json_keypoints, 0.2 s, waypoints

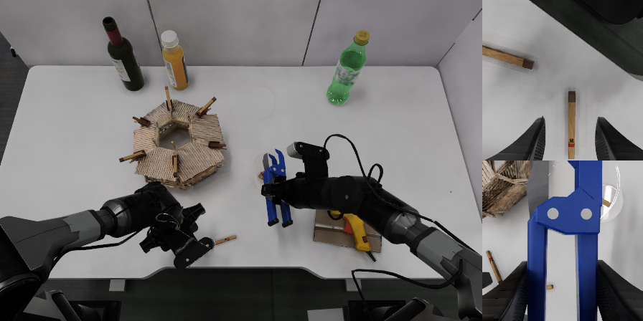R 257 -84 139, 31 50 -81, 7 -86 -51, 47. L 178 127 53, 0 0 -100, -58 81 0, 38. Camera -5 -8 859, 42 0 -91, 1 -100 0
{"right": {"points": [218.9, -144.1, 236.2, 254.4, -55.4, 156.3, 258.9, -112.7, 122.5]}, "left": {"points": [177.9, 127.3, 172.9, 161.3, 150.4, 52.8, 194.8, 103.7, 53.0]}}

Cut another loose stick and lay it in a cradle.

{"right": {"points": [218.9, -144.3, 236.1, 254.4, -55.8, 156.1, 258.9, -112.8, 122.5]}, "left": {"points": [177.3, 128.0, 165.8, 162.8, 147.8, 45.7, 191.9, 107.8, 45.8]}}
